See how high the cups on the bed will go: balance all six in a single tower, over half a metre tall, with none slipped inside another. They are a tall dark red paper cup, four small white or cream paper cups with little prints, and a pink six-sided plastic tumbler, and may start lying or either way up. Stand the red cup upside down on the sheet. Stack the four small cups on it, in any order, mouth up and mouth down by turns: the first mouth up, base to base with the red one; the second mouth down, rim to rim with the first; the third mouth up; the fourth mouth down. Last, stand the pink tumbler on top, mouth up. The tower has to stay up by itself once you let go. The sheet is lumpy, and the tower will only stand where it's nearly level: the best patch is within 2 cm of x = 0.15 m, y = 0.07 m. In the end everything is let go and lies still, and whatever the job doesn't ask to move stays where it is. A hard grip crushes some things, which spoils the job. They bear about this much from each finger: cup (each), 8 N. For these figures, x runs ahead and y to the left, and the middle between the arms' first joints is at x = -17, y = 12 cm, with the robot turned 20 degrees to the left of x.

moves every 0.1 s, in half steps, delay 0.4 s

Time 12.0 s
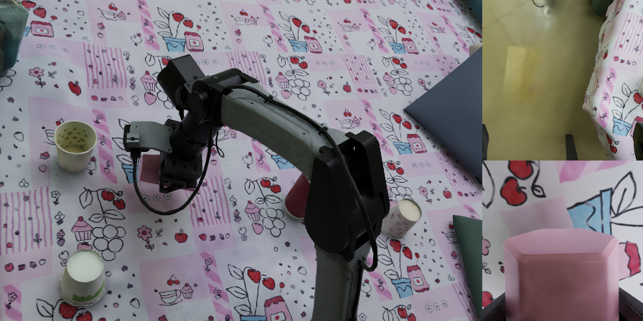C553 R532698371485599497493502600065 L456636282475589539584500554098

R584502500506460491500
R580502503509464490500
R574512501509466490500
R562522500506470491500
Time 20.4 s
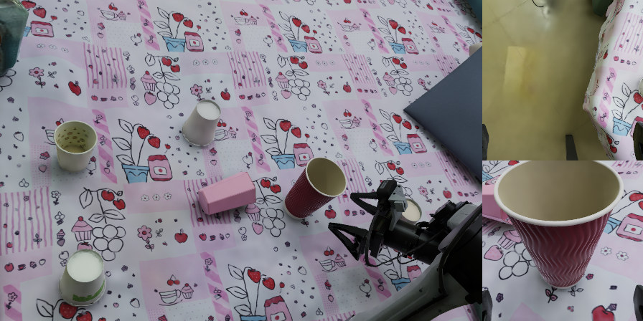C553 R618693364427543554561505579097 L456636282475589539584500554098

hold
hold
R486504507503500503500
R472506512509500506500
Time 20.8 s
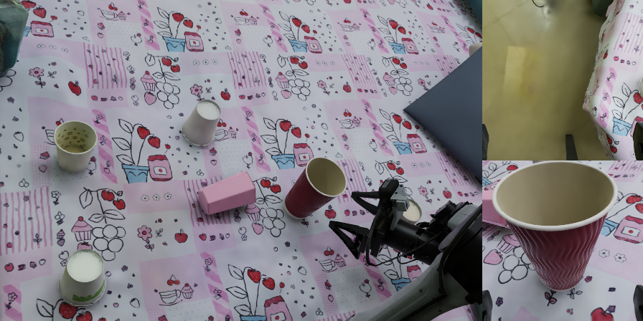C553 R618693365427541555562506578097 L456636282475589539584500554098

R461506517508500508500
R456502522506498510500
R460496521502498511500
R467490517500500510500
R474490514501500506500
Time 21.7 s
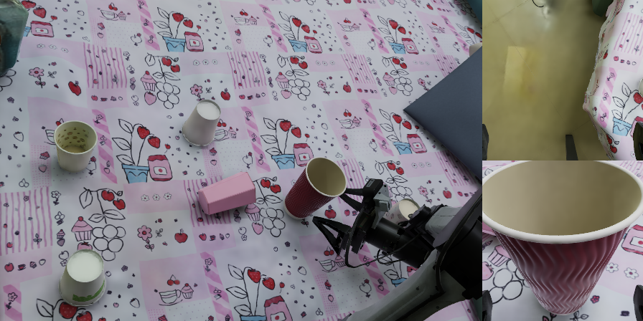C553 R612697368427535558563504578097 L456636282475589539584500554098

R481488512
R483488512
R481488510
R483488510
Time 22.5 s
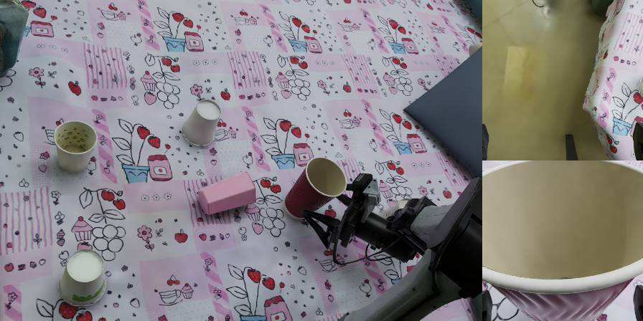C553 R608698372426534558563505577097 L456636282475589539584500554098

R485488511
R485490511
R485490511
R485492511
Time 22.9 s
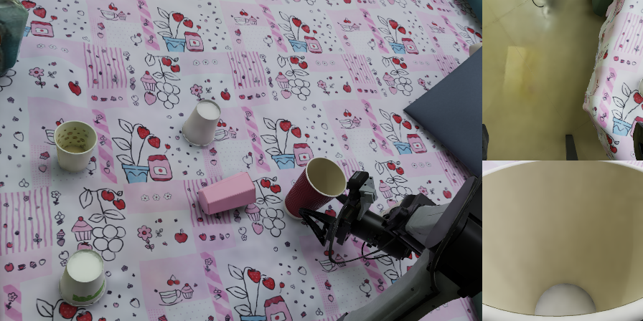C553 R606699373426534558563506577097 L456636282475589539584500554098

R487492511
R489492514
R489494514
R489494510
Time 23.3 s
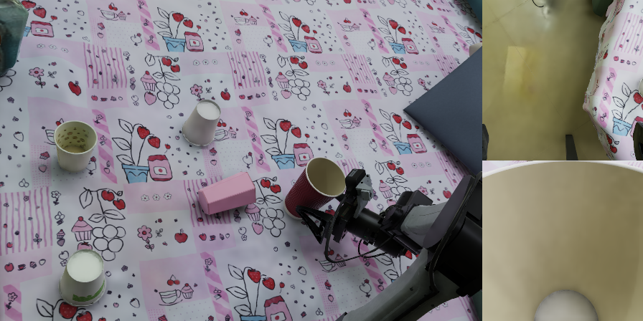C553 R605699374426534558563506577097 L456636282475589539584500554098

R493496504
R493496502
R495496505
R495496505
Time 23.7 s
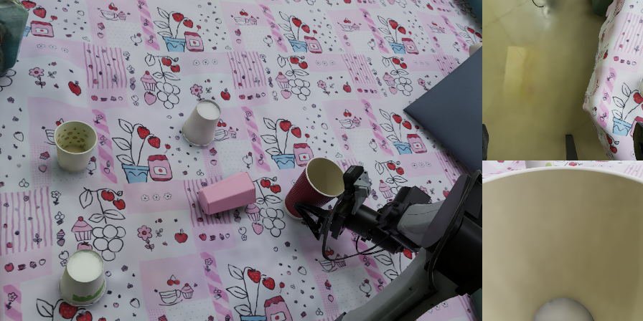C553 R604699376426533558563505577097 L456636282475589539584500554098

R497494505
R499494504
R501494502
hold
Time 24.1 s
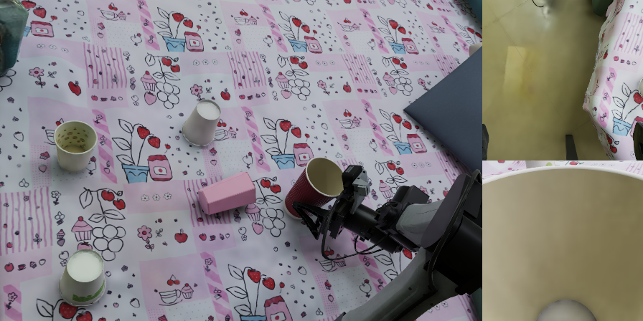C553 R603699376426533558563507577097 L456636282475589539584500554098

hold
hold
R500498500500498500475
R500498500500498500475
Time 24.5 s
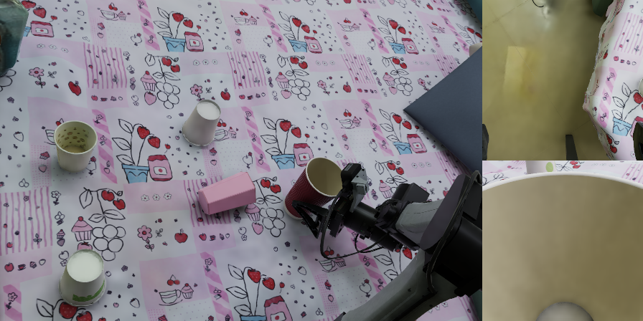C553 R603698376426534558563505577097 L456636282475589539584500554098

R501498502502500500488
R502496507
R501498504
hold
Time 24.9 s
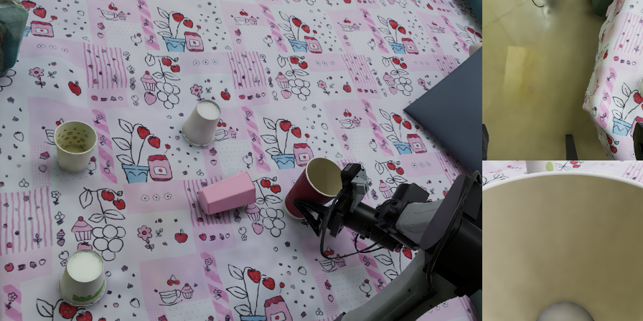C553 R603699376426535558563505577079 L456636282475589539584500554098

hold
hold
hold
hold
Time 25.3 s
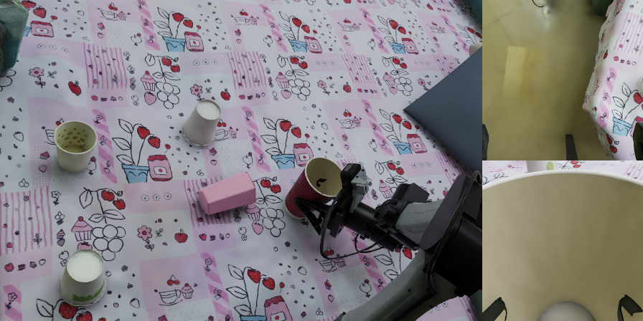C553 R603698376426535558563505578074 L456636282475589539584500554098

R500484500
R500468500
R501446502
R502430507
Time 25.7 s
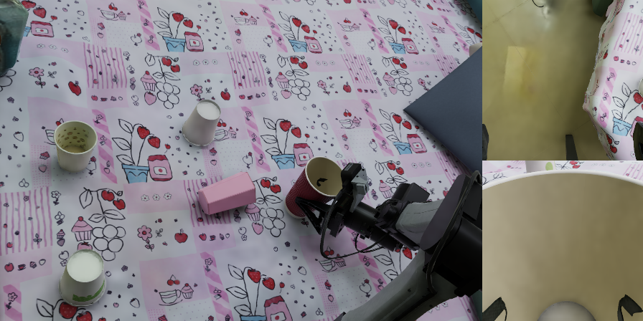C553 R603698376426535558563504577074 L456636282475589539584500554098

R504434507507498498500
R503448505
R501470504
R501482502
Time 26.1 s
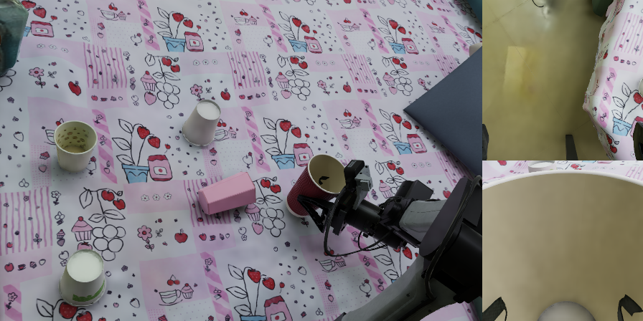C553 R603694376426535558563506577074 L456636282475589539584500554098

R501488502
R501488502
R501488502
R501488502
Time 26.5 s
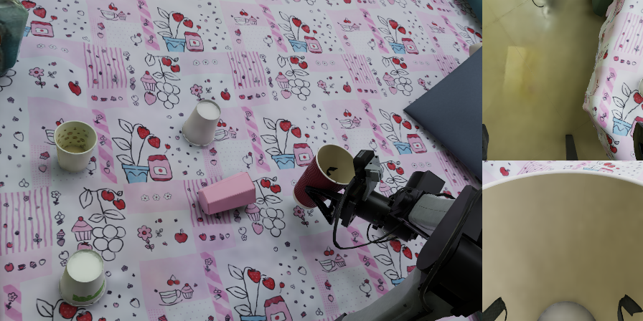C553 R603687376426535558563506577074 L456636282475589539584500554098

R501490502
R501494502
hold
hold
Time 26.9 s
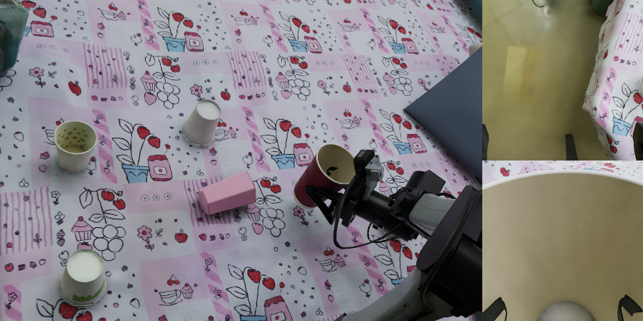C553 R603687376426534558563506577074 L456636282475589539584500554098

hold
hold
R500502498493504496500
R499504496487504493500
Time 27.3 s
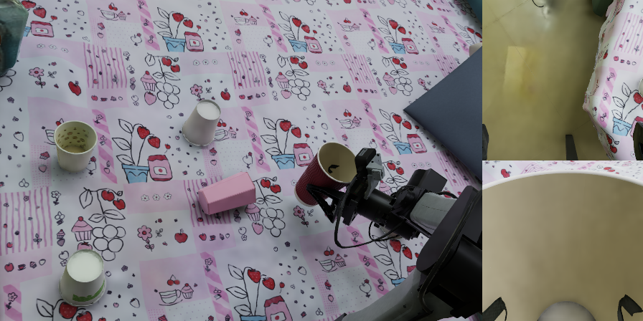C553 R603686377426534558562504578074 L456636282475589539584500554098

R499510494480508487500
R499518496476510482500
R501522494468514478500
R504526491463516475500
R511528490459520472500
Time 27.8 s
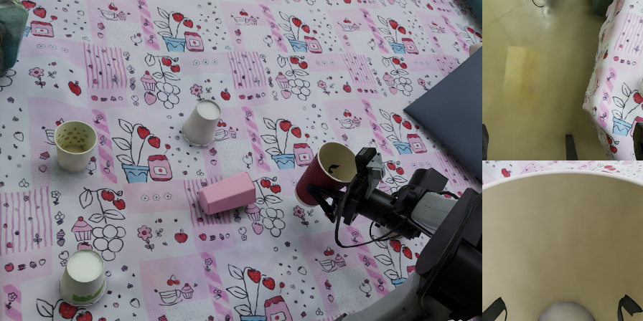C553 R603685376426536557563505578074 L456636282475589539584500554098

R516528492458522469500
R519530490456524469500
R521530491456526467500
R520528493456528467500
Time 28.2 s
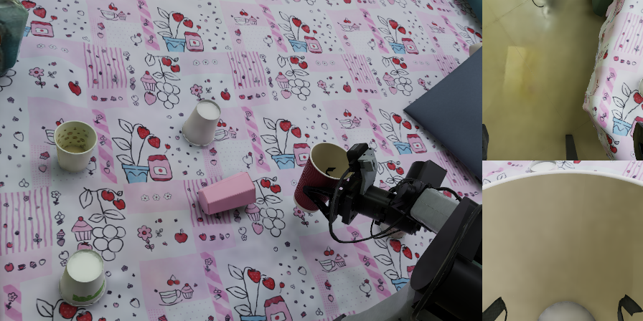C553 R601686374432550554566509574074 L456636282475589539584500554098

R522524493456528467500
R524522495454530468500
R525522498456530467500
R520524501456530467500
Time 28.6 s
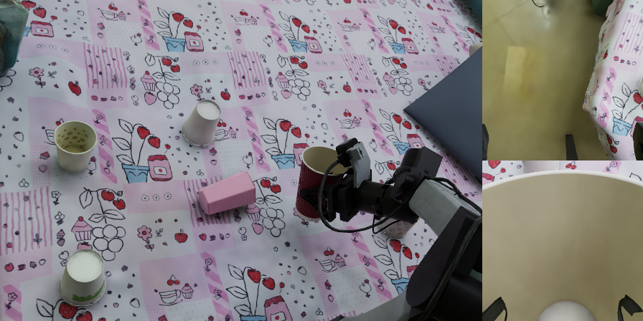C553 R601688372444569546573515567074 L456636282475589539584500554098

R518532500454530468500
R514538501452530468500
R512538501452530468500
R511538498455530467500
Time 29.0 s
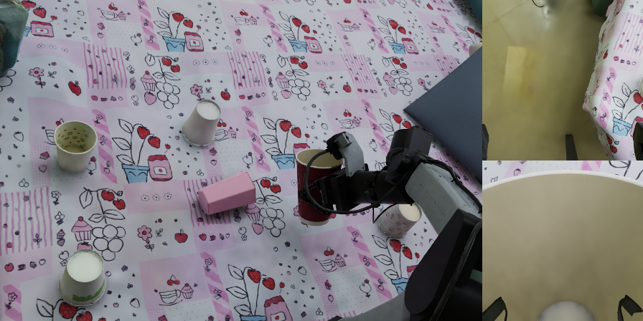C553 R601688371458584535581517556074 L456636282475589539584500554098

R509536496457530465500
R509536488459530466500
R509536481459528464500
R512536474461528464500
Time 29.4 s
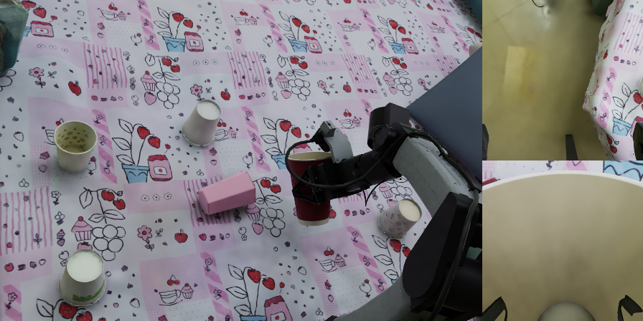C553 R599690370472594517588518544074 L456636282475589539584500554098

R514536468462526462500
R516544467467524465500
R517550471471522466500
R518542477480516473500
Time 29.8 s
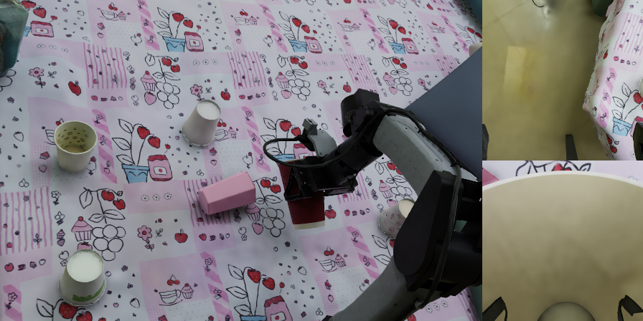C553 R597693367485599497594515531074 L456636282475589539584500554098

R518542484485512478500
R517542488490508483500
R516546485489506485500
R514546483489504487500
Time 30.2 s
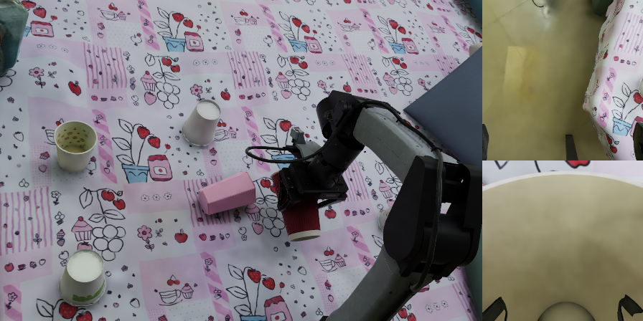C553 R596698363495598483598508520074 L456636282475589539584500554098

R515546479489502487500
R515548479488502489500
R513548479488500489500
R513548479488500489500
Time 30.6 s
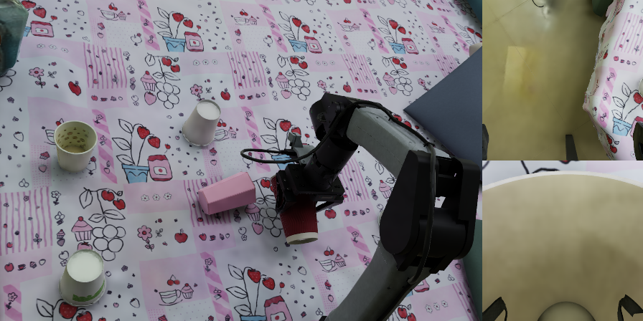C553 R596700363498598481599505516074 L456636282475589539584500554098

R513542479490500489500
R514536477490500489500
R514532477490502489500
R515530479490502489500
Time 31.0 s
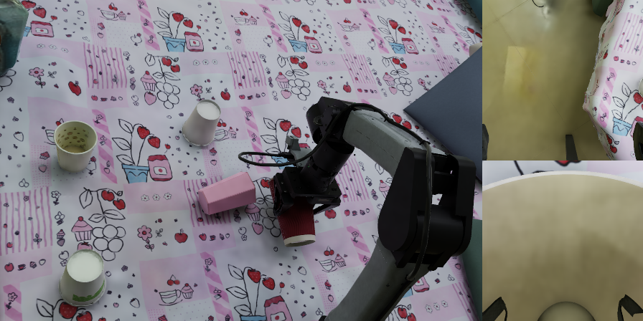C553 R596703363499598480599505516074 L456636282475589539584500554098

R515528481490500489500
R515528481490500489500
R512522484492500490500
R509514490496500493500
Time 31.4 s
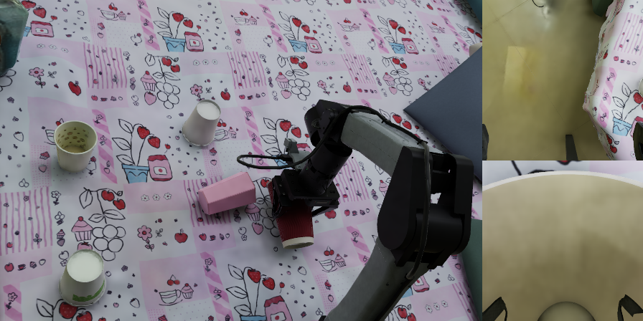C553 R596704362499598480599505516074 L456636282475589539584500554098

R505506497
hold
hold
hold
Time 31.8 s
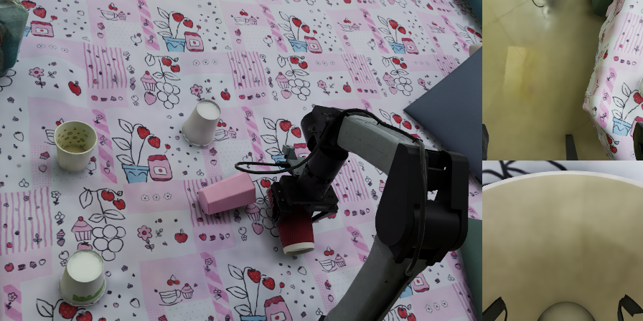C553 R598707360502597476599502516074 L456636282475589539584500554098

hold
hold
R498500500500500502524
R498500500500500502524
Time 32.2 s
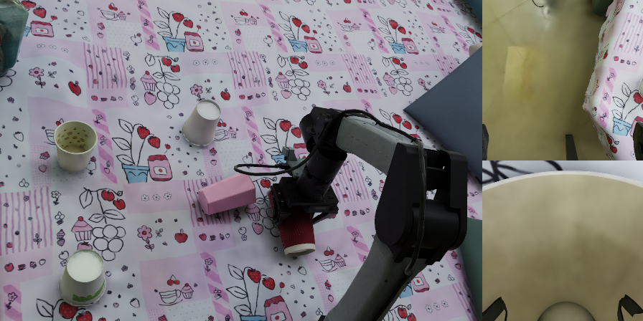C553 R598708360504597476599500516074 L456636282475589539584500554098

R498500500500500502512
hold
hold
hold
R500498492504500501500
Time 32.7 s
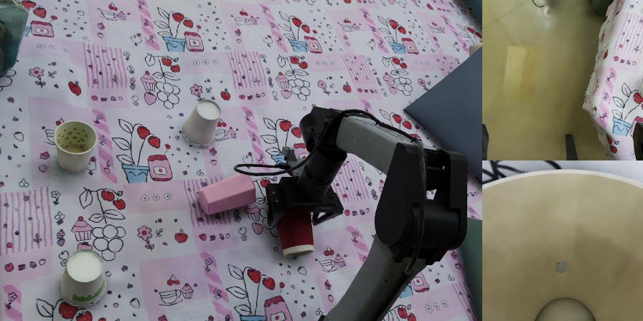C553 R598708360504597476599500516096 L456636282475589539584500554098

R502498484508500502500
R502494482514500503500
R502482492524500504500
R501480496532500505500
R501482496533500508500
R501486494535498508500
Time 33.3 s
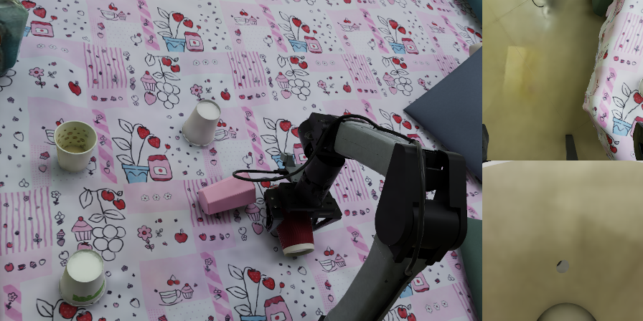C553 R598710357504597476599500516096 L456636282475589539584500554098

R501490494539498509500
R503492495541500510500
R504494493543500510500
R506500491541498510500
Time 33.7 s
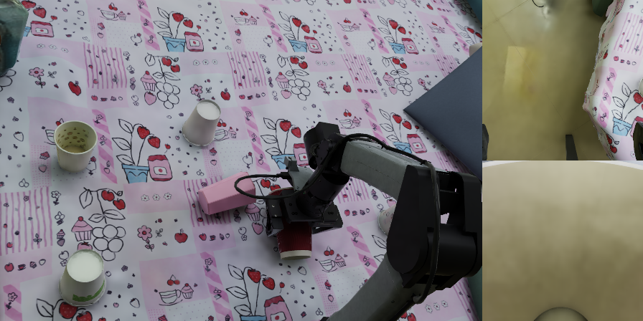C553 R598710356502600492599499516096 L456636282475589539584500554098

R505504489539498509500
R505510487535496508500
R505512481531496509500
R506514477525498508500
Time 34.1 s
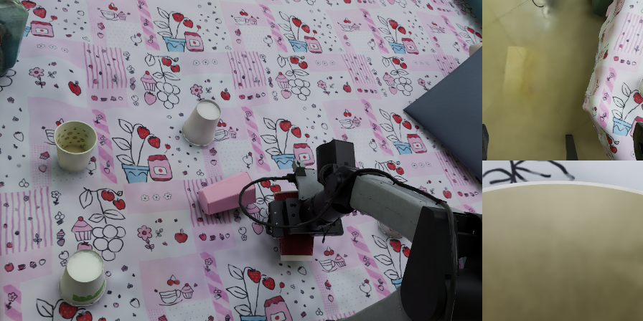C553 R598709358497597523599499516097 L456636282475589539584500554098

R504518474519498507500
R502520474513498505500
R502522474511498505500
R503518478509498504500
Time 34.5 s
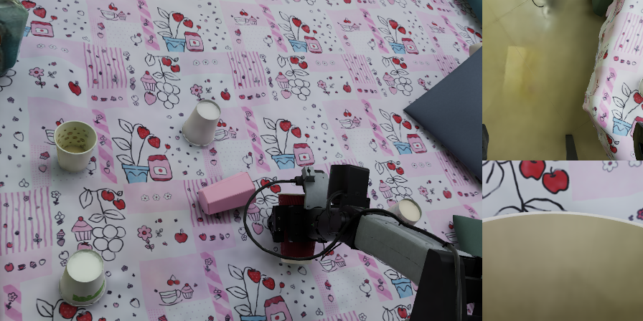C553 R598708361492588547598499517097 L456636282475589539584500554098

R502486511519496505500
R500478516516496502500
R500482510510498502500
R502484507508500502500
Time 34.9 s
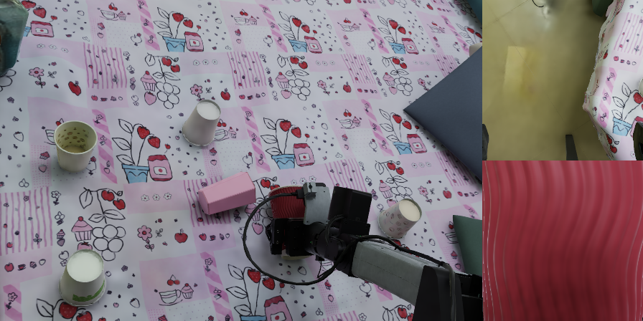C553 R598711358490583555598500518097 L456636282475589539584500554098

R502484507508500502500
R502484507508500500500
R504484507508500500500
R503488505
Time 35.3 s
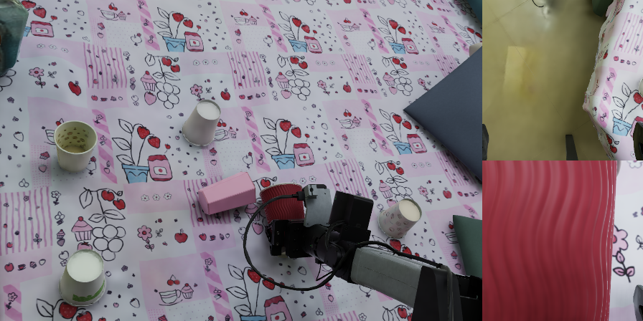C553 R598711359488580558598501519097 L456636282475589539584500554098

R501496502
hold
hold
hold
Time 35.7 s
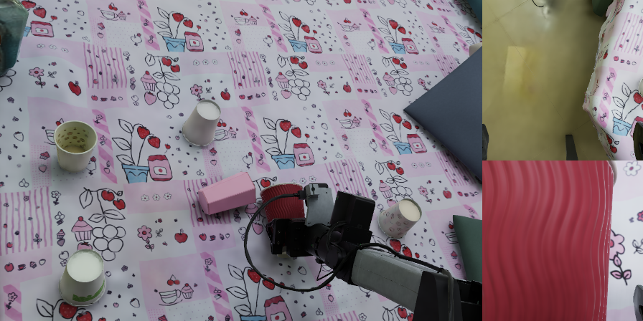C553 R598709360488579560598500519097 L456636282475589539584500554098

hold
R494500499
R486500497
R482500498500500500490
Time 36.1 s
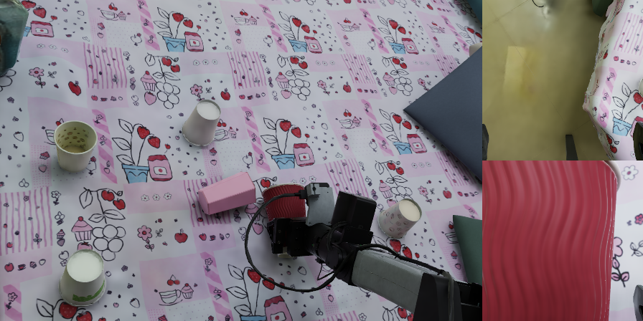C553 R598709360488578561598500519097 L456636282475589539584500554098

R482500498500500500490
R488500499500502500485
R494498499498504500490
R498498500499504498486
R498500500499504498490
R498500500499504498495
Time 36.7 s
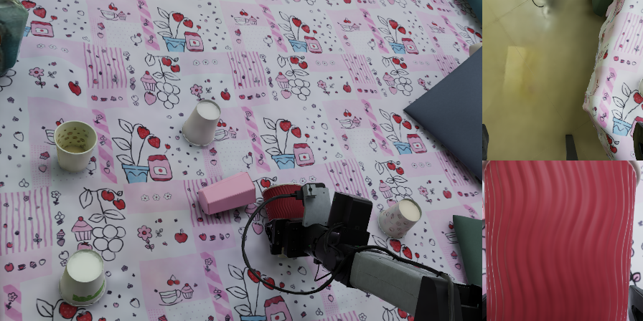C553 R596709359486578561598501521085 L456636282475589539584500554098

hold
hold
hold
hold
